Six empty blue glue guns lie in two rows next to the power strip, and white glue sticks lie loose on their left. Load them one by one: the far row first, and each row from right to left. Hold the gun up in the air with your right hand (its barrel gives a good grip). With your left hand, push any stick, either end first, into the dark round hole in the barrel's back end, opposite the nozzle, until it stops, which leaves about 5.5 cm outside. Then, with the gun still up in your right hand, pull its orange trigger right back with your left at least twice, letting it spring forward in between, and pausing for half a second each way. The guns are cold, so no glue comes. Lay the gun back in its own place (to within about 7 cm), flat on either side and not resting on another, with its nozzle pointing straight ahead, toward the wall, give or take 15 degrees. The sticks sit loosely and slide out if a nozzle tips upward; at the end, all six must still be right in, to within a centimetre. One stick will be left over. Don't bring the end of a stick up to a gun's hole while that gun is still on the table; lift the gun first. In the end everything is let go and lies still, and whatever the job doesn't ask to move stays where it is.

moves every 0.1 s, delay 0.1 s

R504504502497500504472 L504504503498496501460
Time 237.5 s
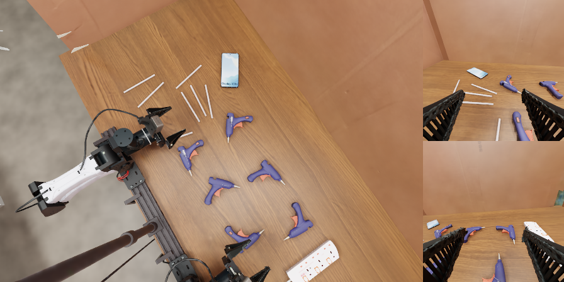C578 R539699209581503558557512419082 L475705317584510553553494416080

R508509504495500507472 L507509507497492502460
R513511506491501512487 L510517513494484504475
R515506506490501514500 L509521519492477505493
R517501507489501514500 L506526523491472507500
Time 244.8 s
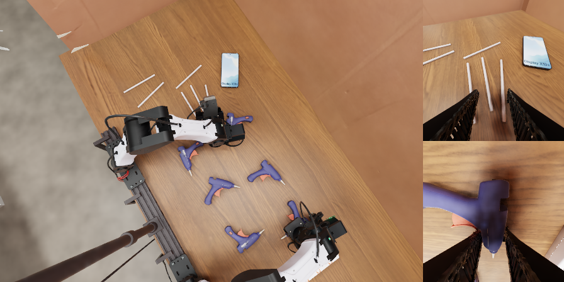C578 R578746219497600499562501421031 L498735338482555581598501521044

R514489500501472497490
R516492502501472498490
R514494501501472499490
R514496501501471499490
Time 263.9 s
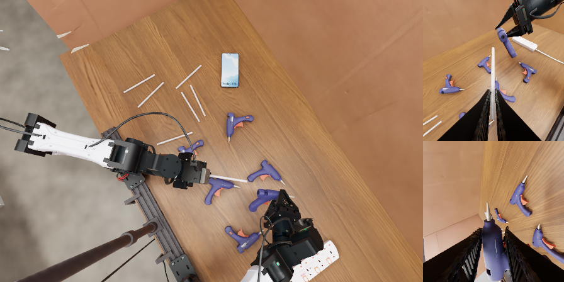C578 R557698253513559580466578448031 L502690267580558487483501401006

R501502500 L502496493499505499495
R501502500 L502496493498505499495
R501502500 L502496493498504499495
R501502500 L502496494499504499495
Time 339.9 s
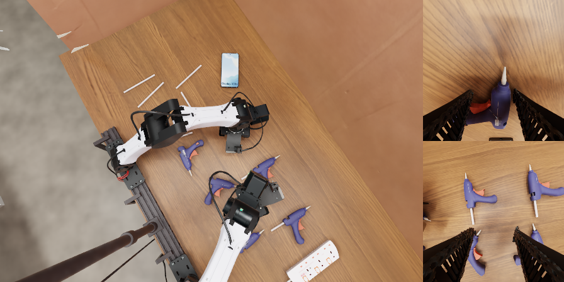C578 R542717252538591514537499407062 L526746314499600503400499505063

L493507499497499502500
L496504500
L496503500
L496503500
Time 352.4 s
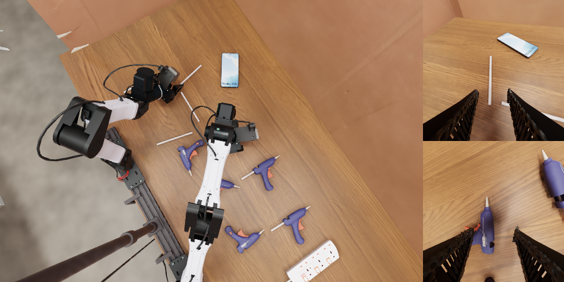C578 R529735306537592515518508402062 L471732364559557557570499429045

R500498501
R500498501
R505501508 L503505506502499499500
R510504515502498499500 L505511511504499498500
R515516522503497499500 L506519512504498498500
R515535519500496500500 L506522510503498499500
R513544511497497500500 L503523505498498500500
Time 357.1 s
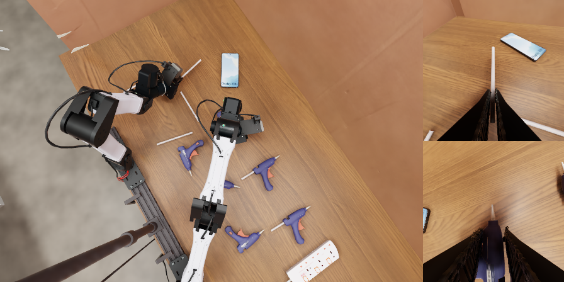C578 R534735314538590520522512403030 L473734369558557558571499430006

R500506498
R499506498
R499506498
R499505499
R500503500
hold
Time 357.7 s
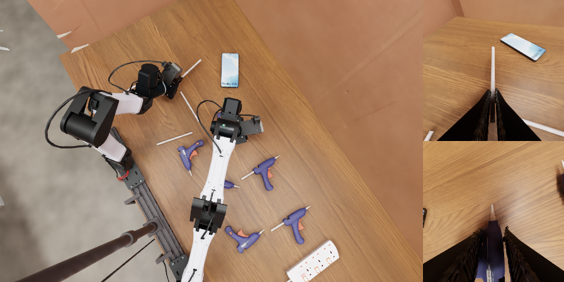C578 R533736313538590519521511403030 L473734369558557558571499430006

hold
R501491496504501501490 L501491494500502500495
R502481492508503501490 L502482488500503500495
R503471478510506503490 L505477476500507500495
R506460472514508505490 L507479467500510500495
R510462469515510506490 L508486461499512500495
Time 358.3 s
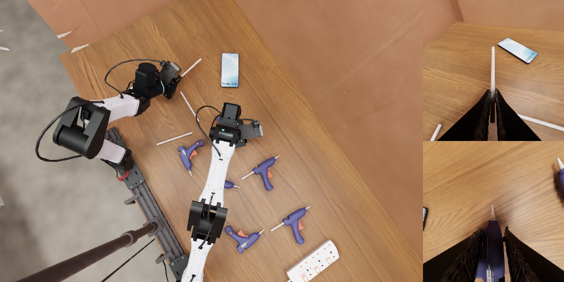C578 R535730307539588527518521404030 L475723364562554556567500426006

R511470467515510507490 L507494456498512501495
R507480466514510507490 L505500451496513502495
R504485465513509508490 L505502449495513502495
R504484466514509508490 L505499450496513502495
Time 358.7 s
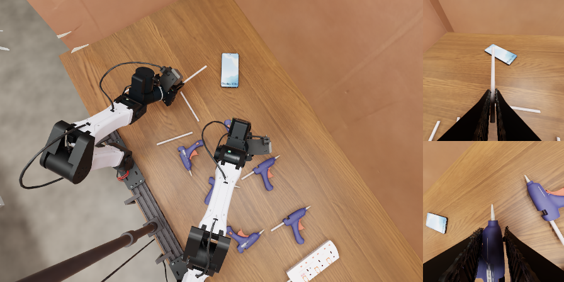C578 R539723296539585536507536407030 L478716351569553548557500418006

R505481468516509508490 L505500451496513502495
R505480468516509508490 L505500452496513502495
R505481468516509508490 L504501452496513503495
R504483468515509508490 L504502452496513503495
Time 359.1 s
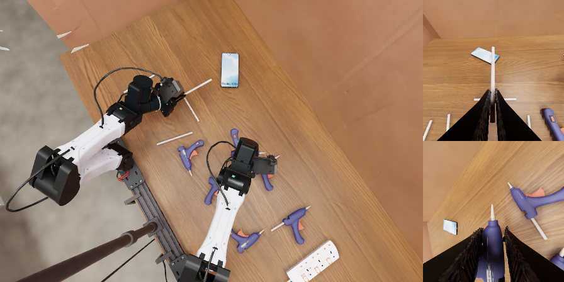C578 R542717286540580545498550413030 L480711338575553540547500412006

R504485469515508508490 L505500454496512502495
R504484469515508508490 L505499456497512502495
R504484469516508508490 L505498457496512503495
R504484470516507508490 L505495459497511503495
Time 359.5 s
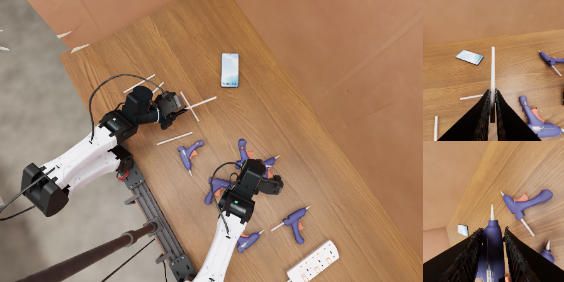C578 R545710273543573554486564424030 L482707321580555525531500405006

R504485470516507509490 L506490461498510502495
R503486471516507509490 L507485464499509501495
R502486471516506509490 L506486466498507501495
R502486472516506508490 L505487466498507502495
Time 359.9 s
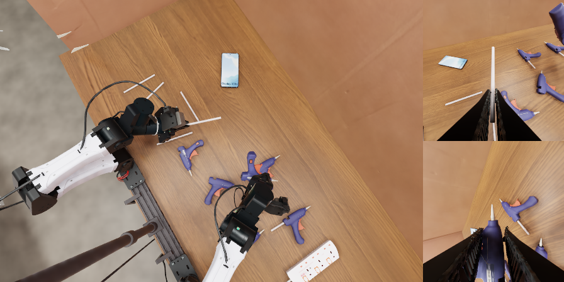C578 R548705263545566560478573435030 L485701308583553514516501401006

R503486473516506508490 L505489467498506503495
R502487474516505508490 L505488468498506503495
R501490477513504508490 L505488469499505502495
R499492481511502507490 L505488469499505503495
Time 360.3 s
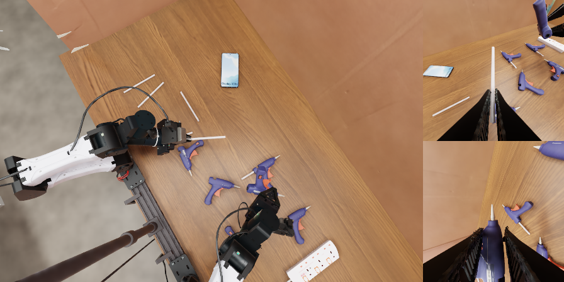C578 R552700252550559564470581450030 L487695294585553502502501400006

R499493485510501507490 L504489469499504503495
R497497492508500506490 L505488470499504503495
R496500499506498505490 L506491471499504504495
R495502503504497504490 L508492471499504505495
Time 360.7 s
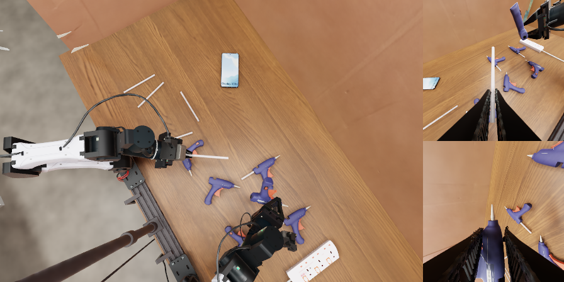C578 R553697248550555567466583457030 L489688280585551489488500401006

R496503503502497504490 L511496472500504505495
R496503503502498503490 L512499475500503505495
R496503503502498503490 L512502480501501505495
R497503502501499503490 L512502485501500504495
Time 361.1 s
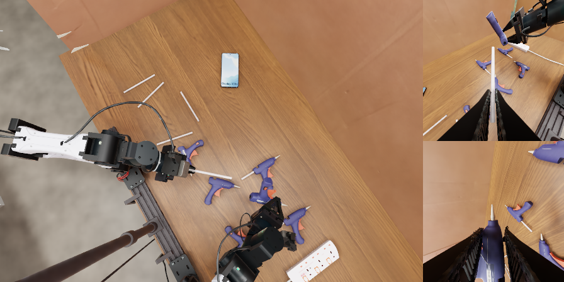C578 R552697248548555568466584457030 L491685269582554480477499403006

R498503502 L510502491500499502495
R499502501 L510504494
R500502500 L510505494501498502495
R500502500 L510507495501499503495
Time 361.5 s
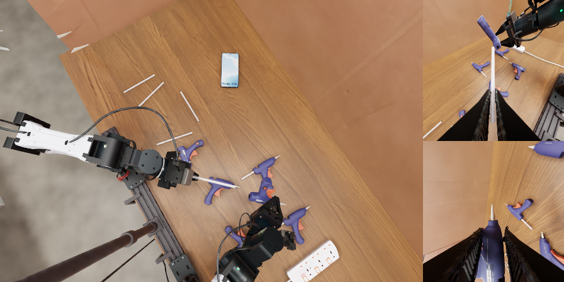C578 R551697248547555569464583458030 L494684264582553478475499403006

L510507496501499503495
R501502500 L509506496501499503495
R501502500 L509506495
L509506495
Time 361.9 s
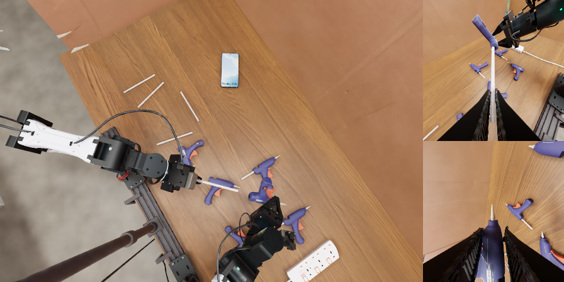C578 R551697248547555569464583458030 L496685262581554477473499404006

L507506497
L505505500501498502495
L504505502501498502495
L504504502501498502495
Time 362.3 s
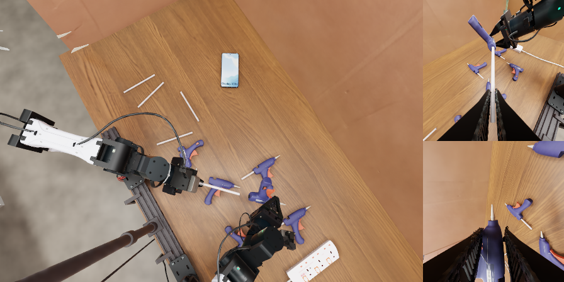C578 R551698248547556569464583457030 L497685261581554476472499404006

L504505502500497502495
L504505502500497502495
L503505503500498502495
L502503502
L501501501
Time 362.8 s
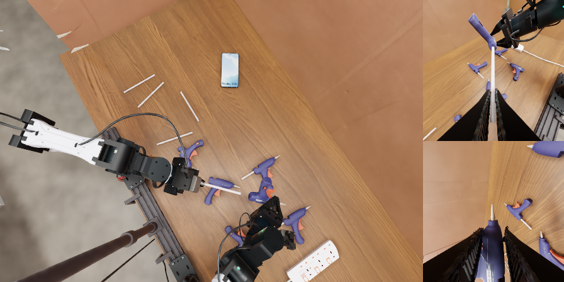C578 R551698248547556569464583457030 L498686261580556477473499404006

hold
hold
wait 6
L504499498501498501495
L507498496501497501495
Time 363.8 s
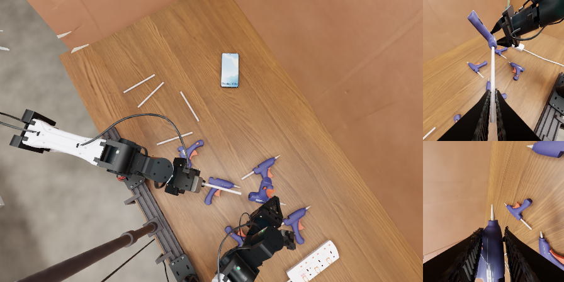C578 R551698248547556569464583457030 L498686261580556478474499403006

L509498496501497502495
L506501497501497502495
L505502497501497502495
L504501497501497502495
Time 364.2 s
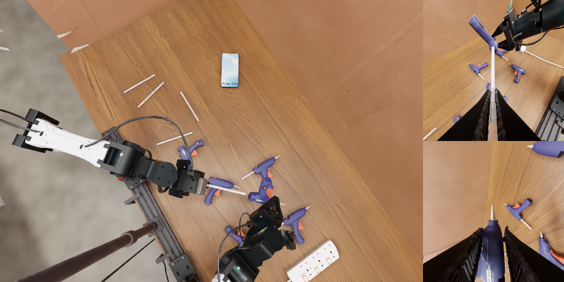C578 R551698248547556569464583457030 L501685260580557481477500403006

L506500497501497502495
L506501497501497503495
L505502497501498503495
L502502499
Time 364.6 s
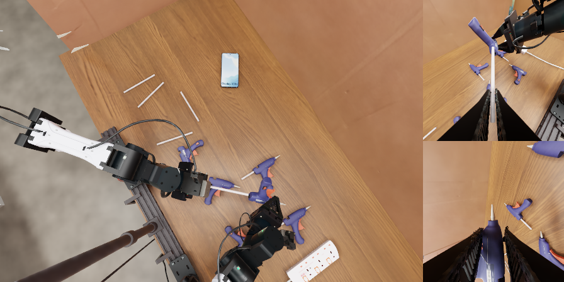C578 R551698248547556569464583457030 L503684259579558483479500402006

L500503500
L499503500
L499504499
L499504499
L499503499
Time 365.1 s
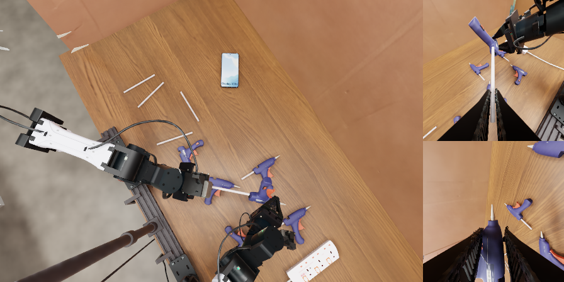C578 R551698248547555569464583458030 L503684259579559483480500402006

L500503500
hold
hold
hold
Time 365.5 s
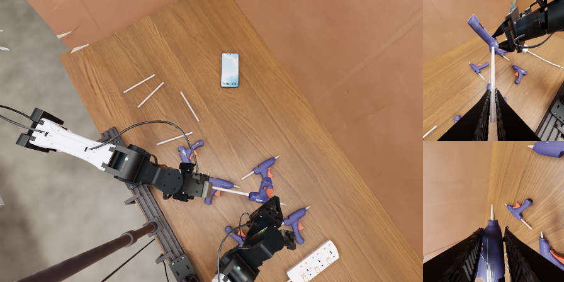C578 R551698249547555569464583458030 L503685259579559484480500402006

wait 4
L500500498
L500500497
L500500497
hold
hold
hold
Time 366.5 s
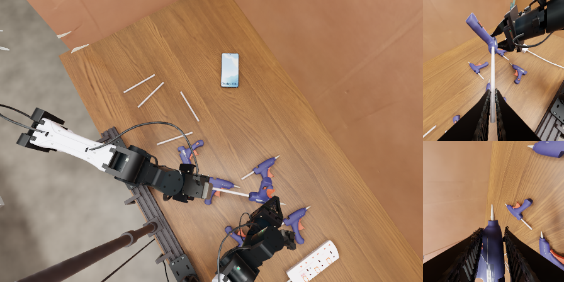C578 R551698249547555569464583458030 L503685258579560484480500402006

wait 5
L501501499501501500495
L501504499502502501495
L502507499502502502495
L502508499502502502495
L503509499502502503495
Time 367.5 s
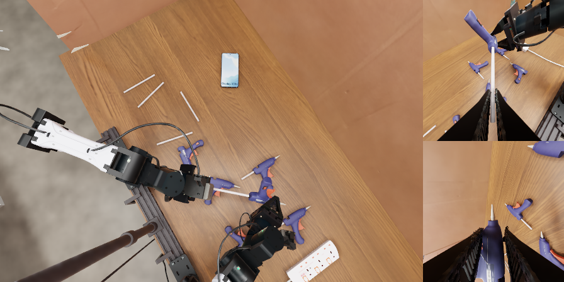C578 R551698249547555569464583458030 L504687258577561484479501402006

L503510499502502503495
L503510498502502503495
L502509498501502503495
L501507499
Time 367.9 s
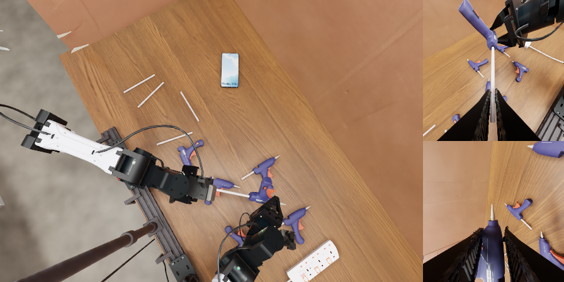C578 R551698248547556569464583457030 L505689257576564485479502402006

L500506499
L503499499502501506495
L506492498503501510495
L509487497503501511495
